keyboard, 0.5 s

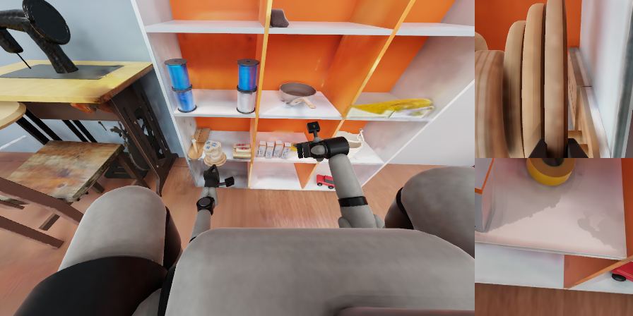R 340 472 520, 15 67 72, 97 -22 1, 89. L -117 591 507, 4 2 100, 0 100 -2, 9. Base. Camera 352, 0 72 70, 100 -1 0

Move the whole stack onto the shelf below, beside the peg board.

R> f4 L> d2 f21 w50 x9
